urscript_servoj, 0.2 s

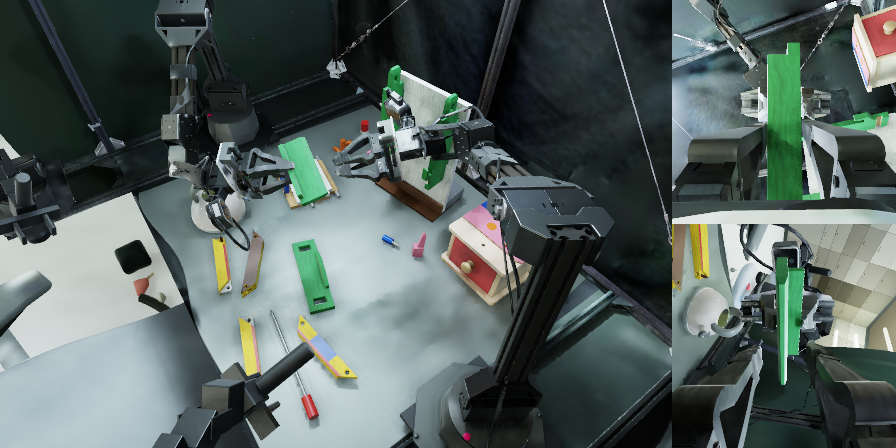R joints -32 9 15 78 83 -39, 16 -36 263, -82 52 -23, -33 -12 94, 31. L joints -34 18 24 102 87 -24, -56 13 251, 70 -70 14, 32 13 -94, 25. Camera -311 -529 794, 35 55 -76, 84 -55 -1
servoj([-0.5631, 0.1499, 0.2586, 1.3656, 1.4542, -0.6887]) # right
rq_move(126) # right
servoj([-0.5978, 0.3122, 0.4170, 1.7843, 1.5172, -0.4210]) # left
rq_move(151) # left

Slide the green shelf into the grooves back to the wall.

servoj([-0.5451, 0.1525, 0.2550, 1.3653, 1.4550, -0.6863]) # right
rq_move(123) # right
servoj([-0.5974, 0.3070, 0.4166, 1.7872, 1.5173, -0.4202]) # left
rq_move(255) # left
